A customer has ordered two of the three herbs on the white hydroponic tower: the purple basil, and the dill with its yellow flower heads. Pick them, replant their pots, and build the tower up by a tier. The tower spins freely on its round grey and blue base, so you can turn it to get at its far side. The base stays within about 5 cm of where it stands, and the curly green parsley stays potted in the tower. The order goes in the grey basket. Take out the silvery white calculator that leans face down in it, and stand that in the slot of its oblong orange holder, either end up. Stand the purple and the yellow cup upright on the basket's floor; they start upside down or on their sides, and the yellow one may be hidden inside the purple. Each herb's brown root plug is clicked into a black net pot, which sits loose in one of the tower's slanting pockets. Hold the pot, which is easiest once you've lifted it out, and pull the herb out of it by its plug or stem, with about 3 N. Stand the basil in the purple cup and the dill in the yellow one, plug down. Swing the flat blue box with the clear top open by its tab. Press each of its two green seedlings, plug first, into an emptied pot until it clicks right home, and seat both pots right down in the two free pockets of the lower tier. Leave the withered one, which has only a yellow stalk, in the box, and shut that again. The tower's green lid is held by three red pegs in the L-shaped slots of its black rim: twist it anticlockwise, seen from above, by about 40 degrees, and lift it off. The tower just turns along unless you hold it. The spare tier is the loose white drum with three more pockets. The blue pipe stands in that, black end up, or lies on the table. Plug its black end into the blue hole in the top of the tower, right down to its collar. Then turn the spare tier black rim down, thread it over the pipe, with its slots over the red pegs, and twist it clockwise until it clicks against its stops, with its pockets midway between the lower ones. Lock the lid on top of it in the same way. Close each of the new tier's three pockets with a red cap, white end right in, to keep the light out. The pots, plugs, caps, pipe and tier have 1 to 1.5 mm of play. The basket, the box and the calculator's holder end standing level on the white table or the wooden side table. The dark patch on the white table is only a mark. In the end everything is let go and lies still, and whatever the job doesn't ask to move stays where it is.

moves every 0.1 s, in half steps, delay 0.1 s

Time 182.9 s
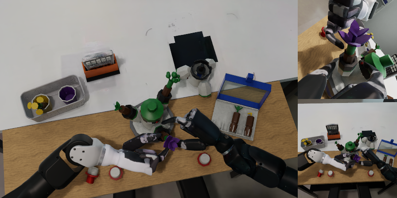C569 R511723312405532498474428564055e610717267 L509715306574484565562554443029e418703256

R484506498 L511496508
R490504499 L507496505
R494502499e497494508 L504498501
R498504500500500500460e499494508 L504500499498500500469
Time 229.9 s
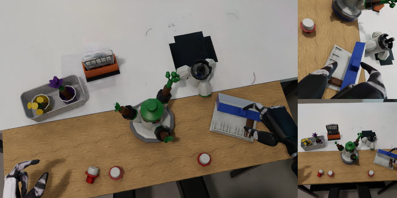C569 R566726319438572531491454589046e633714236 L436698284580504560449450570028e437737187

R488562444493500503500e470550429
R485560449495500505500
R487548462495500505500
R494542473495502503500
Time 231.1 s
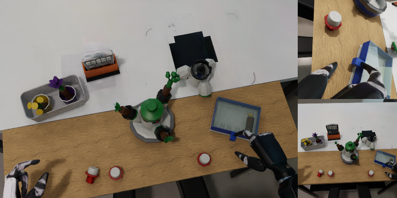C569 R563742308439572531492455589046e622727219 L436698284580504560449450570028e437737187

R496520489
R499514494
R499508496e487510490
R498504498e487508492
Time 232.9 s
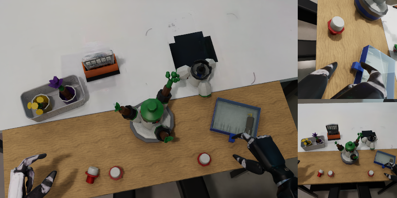C569 R560738305435571528491457590046e618730218 L442698287585514552463446575039e433736191

R461454502505488509500e461526517 L530496527499516522500
R447462504506486513500 L529494524499516520500
R433464502506482517500 L532500527499518522500
R435466503506482517500 L533498525499518520500
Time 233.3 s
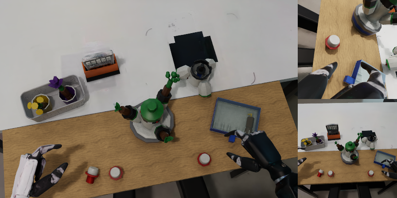C569 R551731305428566523485453587046e613733222 L449699292587527541480442579039e426733199

R434474506506482517500e453524529 L532496527499518522500
R426484505506480517500e447526531 L536498530498518524500
R432486506503482519500 L532494527499516522500
R430494506503480519500 L532494527499518522500
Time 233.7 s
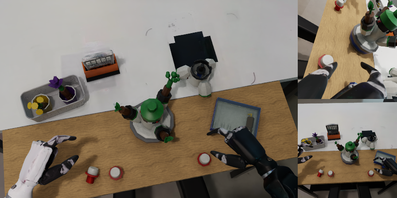C569 R539728305420558514478450584046e607736228 L456699297587539531498442581039e420730208

R428502510505480519500 L536496530498520526500
R436504507504484517500 L530496527499516522500
R439506513504486515500 L536492532500518524500
R433512518504486515500 L541498536498522528500
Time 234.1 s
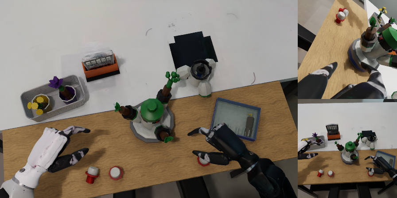C569 R527730306414551506473445579046e600738233 L462700301583553519516445582039e416725219

R435512529502490510500 L549494540499526532500
R444502538501494508500 L550490542501526533500
R468494528503498507500 L550488542501526533500
R484490514e503494523 L550488544499526532500
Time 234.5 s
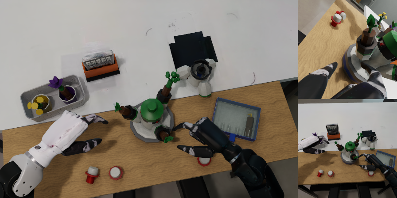C569 R518732312411547502472444578046e594739239 L472701308572569504541453578039e415717234

R493494503e514492512 L550488544499526532500
R502500502 L552486544502526531500
R507496505 L556486543502528531500
R504496503 L558486543500528530500
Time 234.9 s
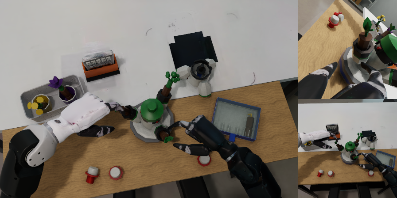C569 R516732311411546502472443577046e595738241 L481701316553584490566467568039e418705253

L558486543499526532500
L556486543502524531500e534416584
Re513494508 L538486528501516518500e516432553
Re515492508 L531488525502514516500
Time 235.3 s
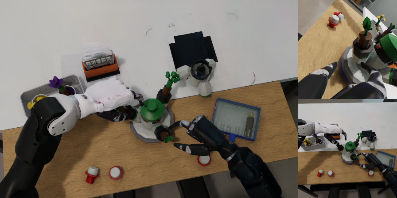C569 R516732312411545502473443577046e595738241 L490701321537591483579480558039e423695265

L527494524499514518500
L531498523499514518500
L528492516500510512500e518452529
L521500511501508508500e509460520
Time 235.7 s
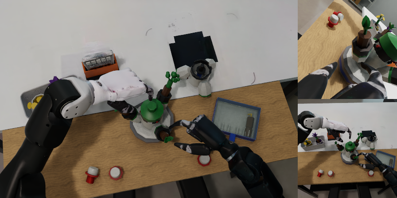C569 R517732312411546502473443577046e597737242 L495701325526594479585488551039e428687272

L511504510501506510500
L507506509501504508500
Re513494508 L511506508501504506500
Re513492510 L513510506499504506500
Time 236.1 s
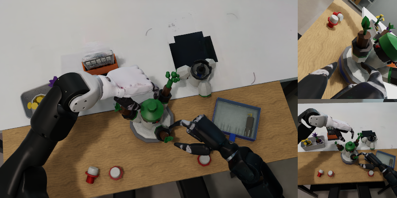C569 R516732312411545502473443577046e597737242 L496702326522595479587491549039e429683274

L513510506499504508500e508476511
R504500503 L510506503499504506500e503474508
hold
L495496503
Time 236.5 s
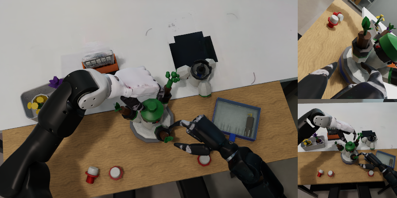C569 R517732312411545502473443577046e598736243 L499704326518596478588494546039e431680276

L495498503
L495498503
L498500502
hold
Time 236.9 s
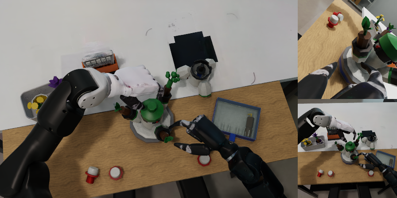C569 R517732312411545502473443577046e598736243 L498703327518596478588494546040e431680276

hold
R496500499 L500516500
R494500497 L502532498
R492500497 L503536494
R490500497 L503536492
R492500497 L505522495
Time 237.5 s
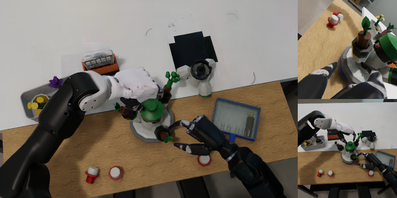C569 R516732312411545502473443577046e598736243 L498708327518596479588494547040e431682275

R494500497 L505512497
L502504498500500500460
L502502498500498500460
L502502498500498500481
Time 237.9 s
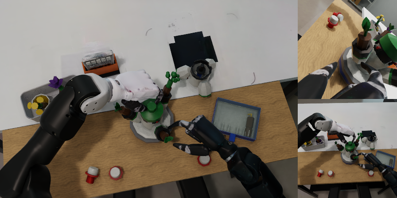C569 R516732312411545502473443577046e598736243 L499709326518596479588494547024e431683275

L500502498500500500480
L500502500500500500480
hold
R497500495 L500502500500488500490
R493500491 L500502498500478500490
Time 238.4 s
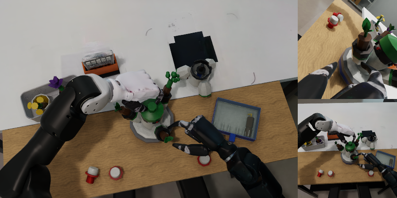C569 R515732311411546502473442577046e598737243 L499709326518596480585495552024e430684274

R490500488 L501502496500474498490
R488500486e500500498 L501504496500472498490
R486500486e500500500 L501506496498472500490
R486500486 L501506496498472500490
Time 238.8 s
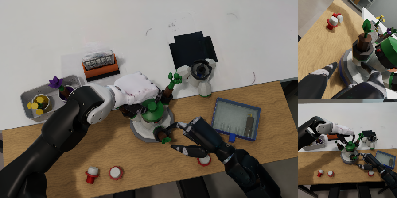C569 R513732310411545503473443577046e597737242 L499709326522596483575494566024e428686272

R488500488 L503504496500472500490
R486500488 L503502496500472500490
R489500490 L502502498500484500490
R495502493
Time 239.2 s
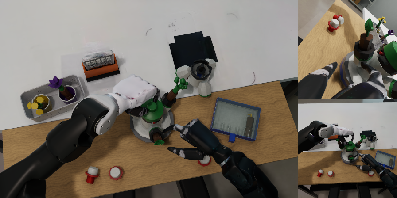C569 R511732308411545502473442577046e597737242 L499709326525596487563494578024e427688271

R498502498 L502494498
L502486498
L502478500e508504503
L500472500e509502505
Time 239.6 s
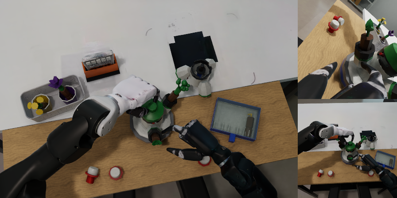C569 R511732308411545502473442577046e596737242 L499708326524596487562495578024e428688271

L502478498
L502482498
L502482500
L502478500
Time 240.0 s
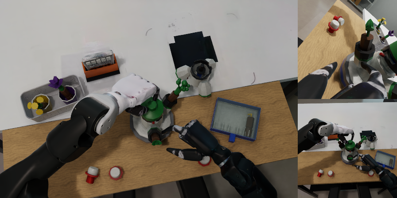C569 R511732308411545502473442577046e596738242 L499705326524596486563495578024e428687272

L502478500
L502478502
L502480500
L500486502
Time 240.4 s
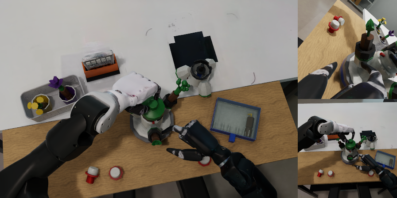C569 R511732308411545502473442577047e596738242 L499702326524596486563495578024e429686273

L500492502
L498494500
L498494502
L500494502
L498494502
L498496500
L500496502
L498496502
L498496502
L498496502
L498496502
L498496502
L500496500
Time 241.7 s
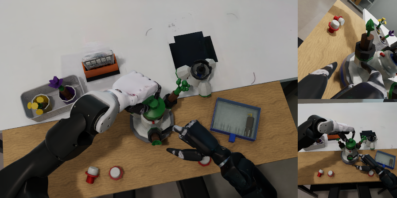C569 R511732308411545502473442577047e597737242 L499702326524596487563495578024e428685272

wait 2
R517498496 L479494481
R531496494 L455488461500496498490
R535498493 L448488458
R545494495498504502500 L442498457
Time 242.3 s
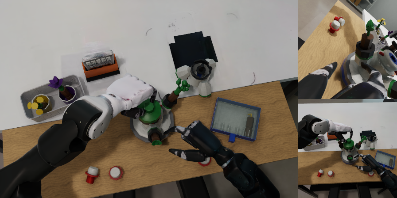C569 R516731307410544503474442577047e600737239 L493698319525596488562494578024e423686269

R552486493497508506500 L440500453500496500490
R552486493497508506500 L442498457500494500490e473540462
R557480494495510509500 L441506461498492500490
R567470498494514513500 L439516463498492500490
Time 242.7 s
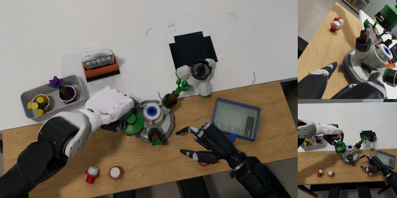C569 R525726306408539507482443580047e605736234 L482698311525596489560494580024e415690261

R567470498496516512500 L434518466498490500490
R565474495496516512500 L435528476498488500490
R567470498494518513500 L435538486500486500490
R567470498494518513500 L437546491500486502490e455506437
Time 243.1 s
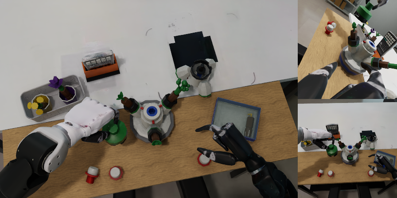C569 R536720307406531515495443582047e609735228 L472701308527596490554494584024e409693253

R565468495494516515500 L443556502498486502490e464506444
R567468496494516515500 L444562512497484504490
R567470498494518513500 L451566517496484501490
R567470498494518513500 L461568520496486499490
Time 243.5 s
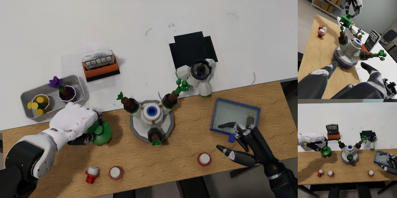C569 R549713307406521525511447584047e613733222 L462710310527596494546493589024e405696244

R567468498494516515500 L466570525498486500490
R565468497496516514500 L472570524498486500490
R563466497496516514500 L481568517496490499490
R563466497494516513500 L488566514496494499490e526550490
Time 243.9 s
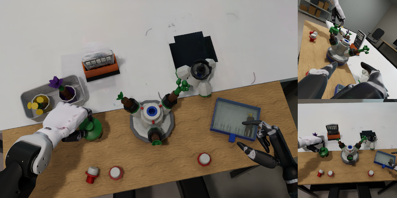C569 R562706307407512535526451583047e616731216 L455721316527596496537493593024e406702241

R559470497494516511500 L490560515498494500490e529552492
R539482498497510508500 L501542506497496495490
R531484496497508508500 L504522499
R531482498497508508500 L504506501
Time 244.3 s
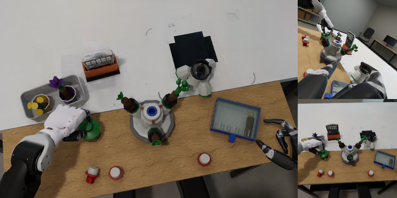C569 R570701307410506542536456582047e618730212 L453730317527596495534496594024e409707240

R530482500499508506500 L504500503e514518500
R524486500499506506500 L504502501e516522500
R520488499497506504500 L508502499
R516490498497504504500e521484495 L507506497
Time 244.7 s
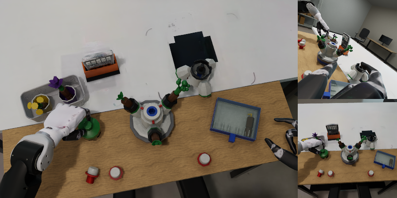C569 R576698307412503547541458581047e619729211 L454729318527596496535494594024e410709240

R512490500e523482497 L504504499
R512492500500502502500 L502504500
R514490500 L502504498
R514492500500504502500 L502504498e510514499
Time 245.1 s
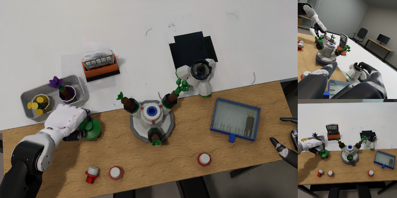C569 R578697307413502549544460580047e621727210 L454729318527596496535494594024e411710240

R508494499 L502504498e510514499
R502496498e512488498 L506504499
Re512490500 L504504499
L502504498
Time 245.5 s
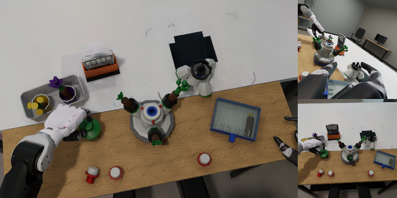C569 R579696307413502550545460580047e622726210 L454729318527596496535494594024e412711240

hold
hold
hold
hold
hold
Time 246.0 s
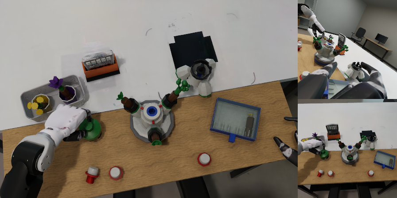C569 R579696307413502550545460580047e623726210 L454729317528596496535494594024e412711239

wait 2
L502514500
L502526498
L503524496
L503522496
L500520498
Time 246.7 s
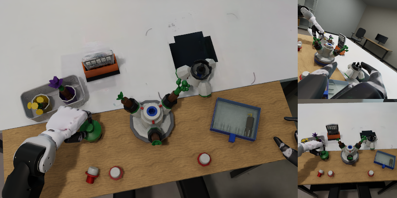C569 R579696307413502550545460580047e623726210 L454733317528596496535494594024e413713238

L502518498
L502518498e513516496
L502516500e515518496
L504514499
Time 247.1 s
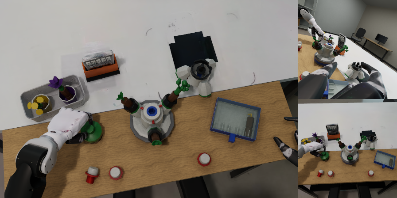C569 R579696307413502550545460580047e623726210 L454736317527596496535494593024e414715237

L502512498
L500514500
L500510500
L500508500
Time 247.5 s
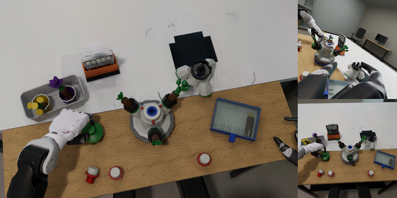C569 R579696307413502550545460580047e623726210 L454737317528596496535493593024e415716237

L498506500
L498506500
L498506500
L498506500
L498506498
L500506498
L498506498
L498506498
L500506498
L500506498
L500506498
L498506498
R486512524494498499487 L500504498
R473524549488494498487 L500502500
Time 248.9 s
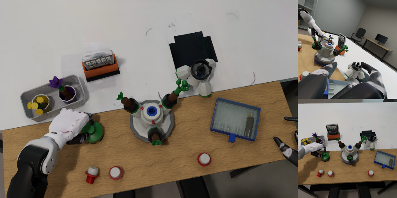C569 R578697307413503549544461581045e623726212 L454737317528596497535493593024e415717237

R466524566488494498493
R476508551494496497500
R472506551494496497500e515486565 L500500500500500500522
R469516558490494497500e516480573 L500500500500500500522
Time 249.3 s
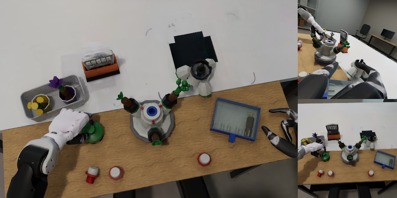C569 R572702317411507546542468585038e622726222 L454737317528596497535493593024e415717237

R468522568489494494500 L500502500500500500517
R480506554495496495500 L502498500500500500505
R474506553492496497500e502484567 L500482500
R469514560490494497500e503478573 L496466499e497492508
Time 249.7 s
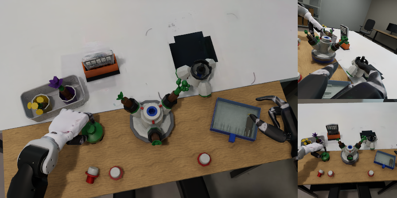C569 R567708326410512541537475589038e623724234 L454738317527596495534495594038e415716237

R465518570489494494500 L492456501
R478502555494498497500 L493458505
R474500555494496499500 L490456499507500497500
R465514560490494499500e491472572 L487450492505500493500
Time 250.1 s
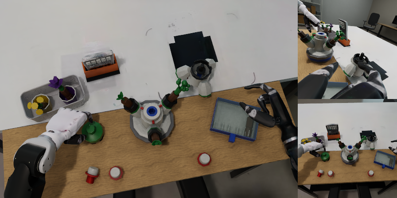C569 R562712336409518538534480592038e622721246 L453733316529596495535494594038e414715237

R462520569488494498500e488466581 L481446489505498493500
R476500555496496497500 L483460493
R479494558496496497500 L484462484507498493500
R467510560490494497500e476472567 L482460471508498487500
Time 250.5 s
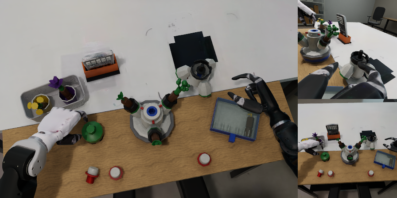C569 R556718347408523532530490595038e619717258 L451724314535594499534489593038e411713234

R460516569488494498500e469466576 L475458464510496485500e469490451
R470496552 L478472472506496489500e473490462
R466492552498496500500 L475472466506496487500
R452508550494494499500 L474462456511496481500
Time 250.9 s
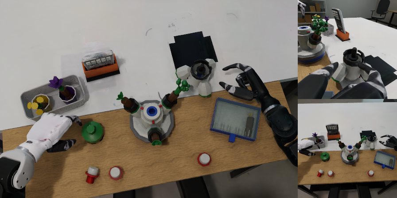C569 R551723357408527528528495596038e614713268 L448718308545589504530480593038e407713226

R446514549492494499500e455476558 L471464453511496481500
R461496531e476474541 L469466447511496479500
R483482518 L470460443511496477500
R497484510 L473468452511496483500
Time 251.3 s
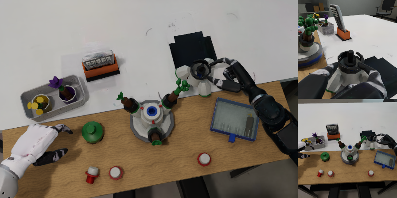C569 R544724361407527524525498597038e610710273 L443710299558580512524469592038e406715215

R501494506 L473468452511496483500
R503496507e509482509 L475466450509496479500
R501496504e511478510 L474468454509496481500
R505492507 L484482471505496491500
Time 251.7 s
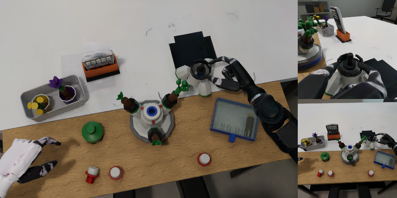C569 R544725361407527524524499597038e610709274 L439704291568571518518461590038e406716206

R505486509 L487484476505498493500
R501490506 L491480476505500491500
R501494504 L489480476507498491500
R501496504e509480509 L491482480505498493500
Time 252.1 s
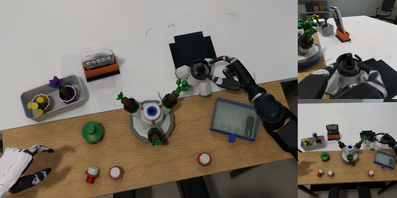C569 R544724361407527524525498597038e611707275 L437702288571567520514458589038e406717202

R501496504e508476511 L494486483505500495500
R505490507 L496486485505500495500
R506484511 L496486487505500495500
R503490507 L496486487505500495500
